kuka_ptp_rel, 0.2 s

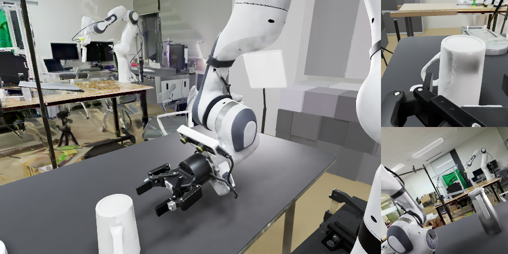R joints -15 28 11 -143 83 105 10, 380 221 104, 0 98 -21, 100 -1 0, 88. Camera -27 411 420, 75 -58 -32, -61 -79 0

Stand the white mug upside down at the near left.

PTP_REL {A1 0.05, A2 0.08, A3 0.02, A4 0.07, A5 0.05, A6 0.01, A7 -0.04}
GRIP(88.6)
